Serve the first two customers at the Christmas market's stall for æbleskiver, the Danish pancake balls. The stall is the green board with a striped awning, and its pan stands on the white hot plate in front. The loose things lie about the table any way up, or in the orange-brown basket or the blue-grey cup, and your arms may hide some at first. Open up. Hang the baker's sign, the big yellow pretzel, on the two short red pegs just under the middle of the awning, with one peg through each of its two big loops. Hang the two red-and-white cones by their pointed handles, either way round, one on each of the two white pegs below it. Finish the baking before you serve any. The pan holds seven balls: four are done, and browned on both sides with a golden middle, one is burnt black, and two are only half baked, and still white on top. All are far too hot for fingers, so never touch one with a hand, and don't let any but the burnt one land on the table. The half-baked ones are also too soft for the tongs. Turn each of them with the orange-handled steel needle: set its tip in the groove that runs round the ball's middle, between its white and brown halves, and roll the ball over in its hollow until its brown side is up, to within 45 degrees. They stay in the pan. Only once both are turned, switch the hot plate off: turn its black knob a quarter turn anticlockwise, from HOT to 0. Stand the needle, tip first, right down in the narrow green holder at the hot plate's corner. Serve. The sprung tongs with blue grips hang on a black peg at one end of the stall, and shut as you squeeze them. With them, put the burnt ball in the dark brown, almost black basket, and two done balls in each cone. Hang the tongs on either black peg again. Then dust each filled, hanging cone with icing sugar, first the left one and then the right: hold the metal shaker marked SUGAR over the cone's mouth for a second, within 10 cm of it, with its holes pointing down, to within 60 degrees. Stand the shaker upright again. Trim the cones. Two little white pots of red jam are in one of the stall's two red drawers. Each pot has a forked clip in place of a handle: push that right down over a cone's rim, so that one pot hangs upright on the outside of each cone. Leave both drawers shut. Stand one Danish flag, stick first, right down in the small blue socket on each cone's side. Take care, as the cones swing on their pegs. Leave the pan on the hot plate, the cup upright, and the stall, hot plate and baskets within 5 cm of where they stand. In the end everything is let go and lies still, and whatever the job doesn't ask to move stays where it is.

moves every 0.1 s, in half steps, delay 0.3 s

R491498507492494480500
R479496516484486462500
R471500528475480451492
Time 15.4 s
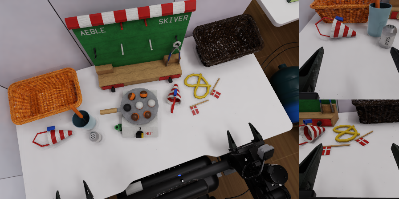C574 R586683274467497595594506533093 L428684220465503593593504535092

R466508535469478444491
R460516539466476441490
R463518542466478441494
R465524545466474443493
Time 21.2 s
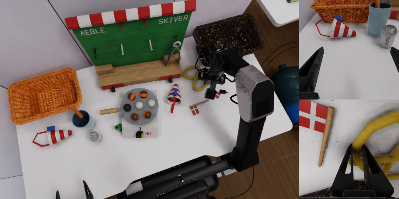C574 R568712332500600500402500521011 L428684220465503593593504535092

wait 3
R501482498
R501464496
R492436486506504502490
R483416477511508504490
R443408464529516513490
R409410456544524520490
R395412443549522529490
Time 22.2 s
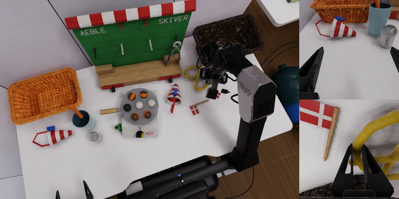C574 R568705330500600499403500524011 L428684220465503593593504535092

R400414440552524534490
R410418444549526541490
R415420448547524547490
R424422457544524550490
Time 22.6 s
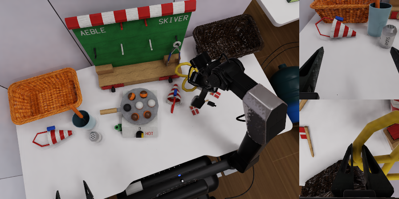C574 R552693323491597521408483537011 L428684220465503593593504535092

R424424464540524553490
R424424475535524555490
R423426483531522556490
R421426495528522557490
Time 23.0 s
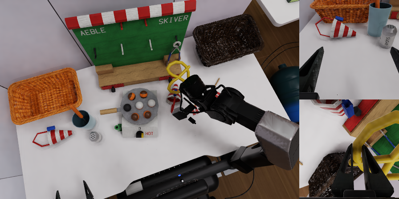C574 R534680314473580554428446543011 L428684220465503593593504535092

R415428499526522558490
R412432508521524559490
R407438515517522557490
R401444526516522557490
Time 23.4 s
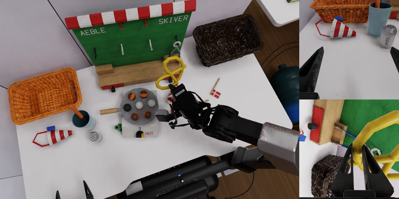C574 R519665311459550576463414537011 L428684220465503593593504535092

R398452533513520558490
R396462545510518559490
R397472554510516559490
R407480564512510560490
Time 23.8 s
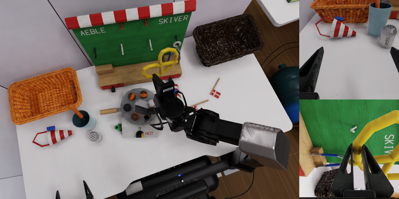C574 R501646315459516590516404524011 L428684220465503593593504535092

R412488572512508560490
R437500567509506546490
R451510552507502534490
R469518527503500516490
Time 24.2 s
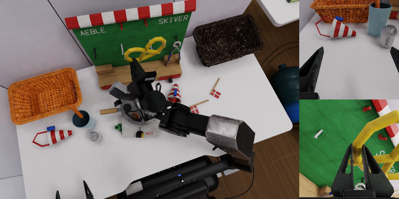C574 R484635325467490594559420512011 L428684220465503593593504535092

R487512512
R495504502
R500496500
R500496500
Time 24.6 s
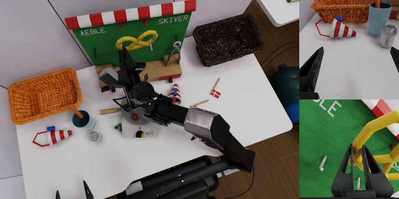C574 R477636334472480594573432508011 L428684220465503593593504535092

R500496500
hold
R501496498
R500496500
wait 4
R496500518
R493504536501500503490
R494510545
R491518543
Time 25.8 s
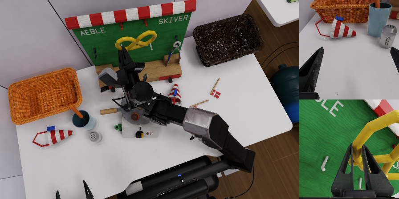C574 R476635334471480594574433508011 L428684220465503593593504535092

R488518534
R490514528
R494514523
R496514518
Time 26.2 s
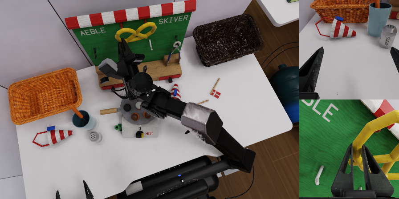C574 R476634340472478594575434507011 L428684220465503593593504535092

R496516511
R497514509
R497514508
R499514508
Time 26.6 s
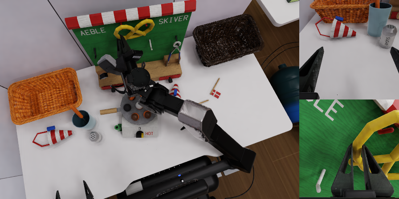C574 R474637345472479594575434507011 L428684220465503593593504535092

R499512508
R500510506
R502506507
R502506505
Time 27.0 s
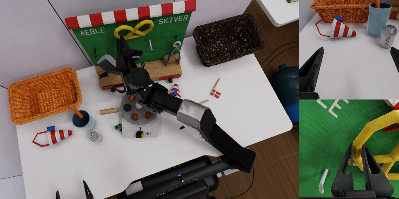C574 R474639346472479594575434507011 L428684220465503593593504535092

R502506505
R502506505
R502504507
R502504507
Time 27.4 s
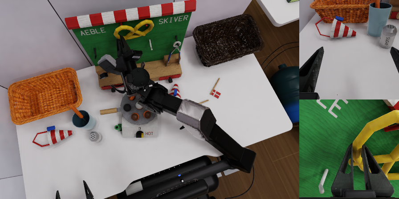C574 R474639346472478594575434507011 L428684220465503593593504535092

R502504505
R502504505
R502504505
R502504505
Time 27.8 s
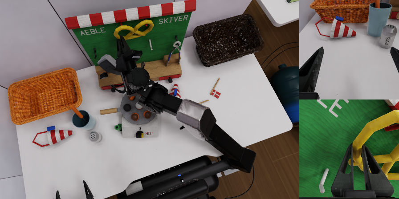C574 R474639346472479594575434507011 L428684220465503593593504535092

R502504505
R502504505
R502504505
R502504505
R502504505
R502504505
R502504505
R501502503
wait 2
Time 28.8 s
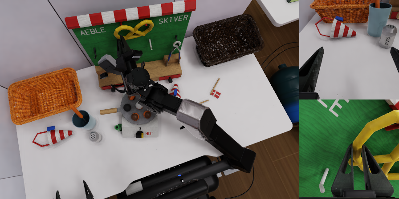C574 R474639346472479593575434508011 L428684220465503593593504535092

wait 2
R501502503503500499516
R501502503503500499516
R502502501501500498512
R493496491
R491492488
R492492486
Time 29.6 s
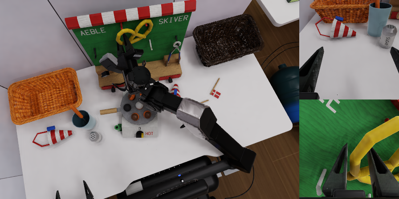C574 R475640348473478594575434506025 L428684220465503593593504535092

R492494486
R497496473
R501498458
R509500429
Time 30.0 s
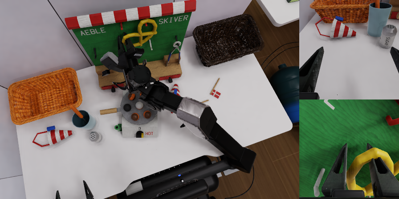C574 R476641349473479594575434506026 L428684220465503593593504535092

R516494408
R516490410
R510490421
R504492453
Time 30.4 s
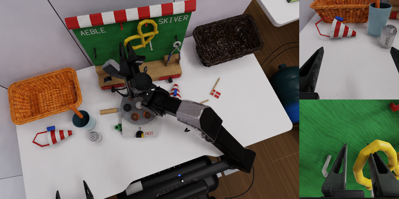C574 R478644343474479594575434506026 L428684220465503593593504535092

R502488477
R500488489
R500488489
R498490489
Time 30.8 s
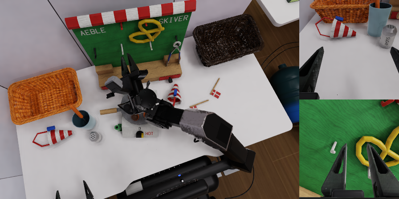C574 R478646332471479593574433508026 L428684220465503593593504535092

R498490489
R497492490
R497492490
R497492490
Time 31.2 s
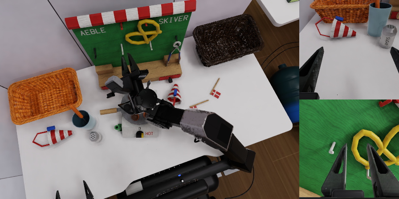C574 R479645332471479593574433508026 L428684220465503593593504535092

R498492489
R497490490
R499492491
R496494492
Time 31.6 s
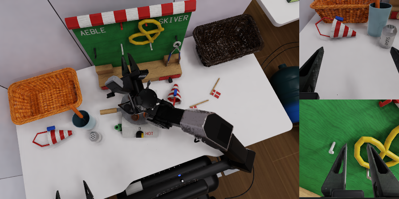C574 R479645332471479593574433508026 L428684220465503593593504535092

R496494492
R496496492
R496496492
R496496492
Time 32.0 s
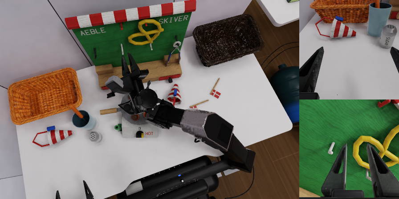C574 R479645332471479593574433507026 L428684220465503593593504535092

R496496492
R496496492
R498496493
R499496496
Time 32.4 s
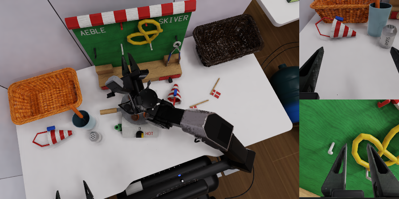C574 R479645332471479593574434507026 L428684220465503593593504535092

R498496495
R498496495
R498498495
R499498496
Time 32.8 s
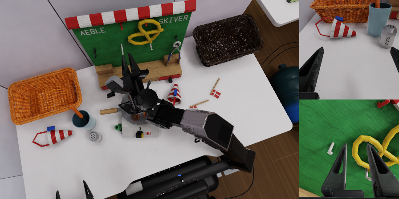C574 R479644332472478593574433507026 L428684220465503593593504535092

R499498496
R498496495
R498498495
R498498495
R498498495
R499498496
R499498496
R523496513497500490505
R547492530497500480505
R550484531497500484500
R559474532498502487506
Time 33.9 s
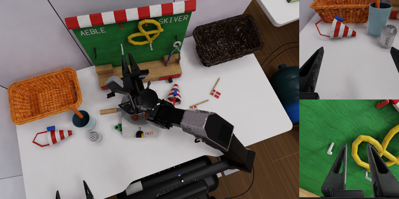C574 R479644332472478593574433507026 L428684220465503593593504535092

R557478529499500480506
R549482524500500483500
R543480528500500489500
R530486528498498489500
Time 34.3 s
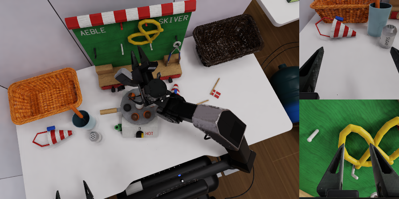C574 R488644338469486594563423509034 L428684220465503593593504535092

R526490527498500489500
R517490517
R502490513
R492494516
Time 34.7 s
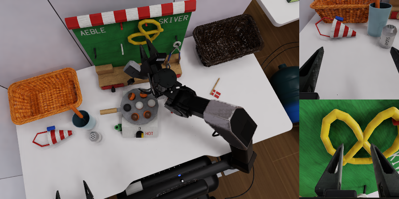C574 R496643344467491594555417511036 L428684220465503593593504535092

R489496517
R491506518
R494508511
R493506508
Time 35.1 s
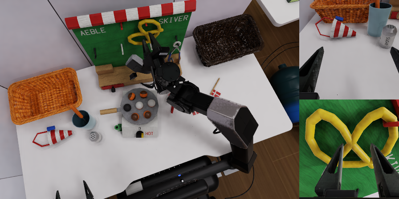C574 R497639347468490594555417510036 L428684220465503593593504535092

R491502512
R493502514
R493504512
R494506506
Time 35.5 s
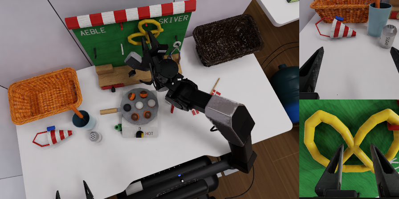C574 R496640349468490594554417510036 L428684220465503593593504535092

R495506502
R497504501500498500464
R498502499500500500464
R500500500500500500479
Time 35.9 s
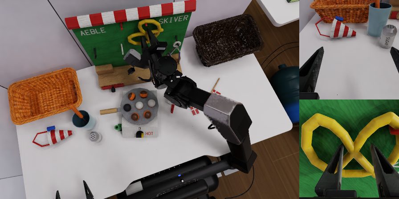C574 R495640352468490594554417510036 L428684220465503593593504535092

R498502499500500500484
R498502499500500500484
R498502499498498499484
hold
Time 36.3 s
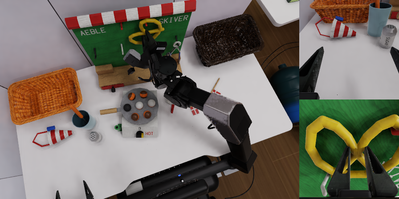C574 R495640352467490594554417510017 L428684220465503593593504535092

hold
hold
hold
R500494494
R502484488
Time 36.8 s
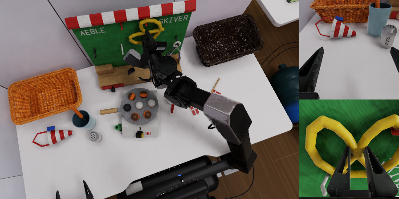C574 R495640352467491594554416510017 L428684220465503593593504535092

R502476482
R504472478
R504470459502500507490
R504470442502500513490
R503478456500500511490
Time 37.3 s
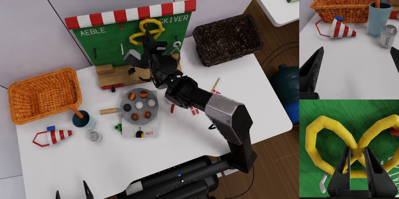C574 R496640351467493594552415512017 L428684220465503593593504535092

R497480473499498521490
R497482484497500533490
R492486486495500537490
R486486486495500537490
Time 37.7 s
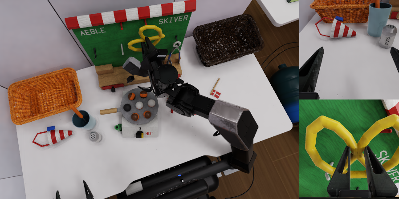C574 R495637343467491594558419513017 L428684220465503593593504535092

R484488490496500539490
R483490489496500539490
R482494491495500537490
R480494491493498536490
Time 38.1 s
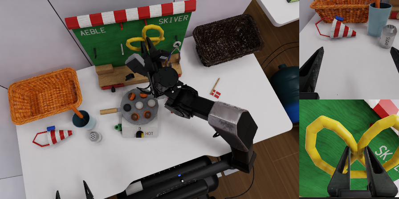C574 R495634341471488595574435515017 L428684220465503593593504535092

R482492491493500536490
R484492490495500537490
R483492489495500537490
R484492492496500535490
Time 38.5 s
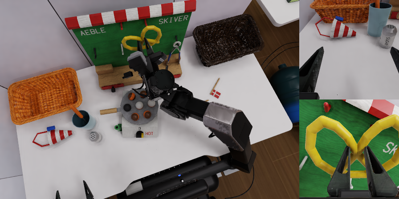C574 R492633340476485596590461517017 L428684220465503593593504535092

R486494493499498521490
R488496493496500522490
R488492491495500532490
R488492491498498523490
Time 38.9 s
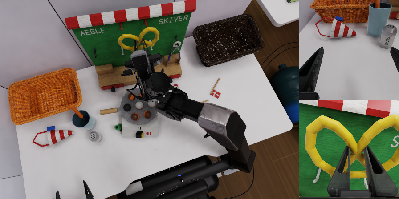C574 R490632339480483596597484517017 L428684220465503593593504535092

R491496495500498506490
R497496497
R497496497
R497496497
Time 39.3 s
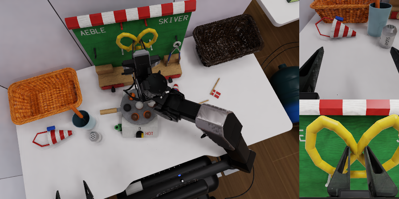C574 R488631338482483597598499518017 L428684220465503593593504535092

R499496497
R499496496
R499496496
R498496495
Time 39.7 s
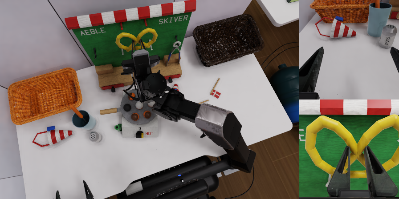C574 R488631338482483597598498518017 L428684220465503593593504535092

R499496497
R499496496
R499496496
R499494496
R499494496
R499496496
R499494497
R499494496
R499494496
R499494496
R499494496
R499494496
R499494496
R499494496
R499494496
R499494496
R499494497
R499494497
R495494515499502504490
R491494531
R490498526499504502490
R493508530
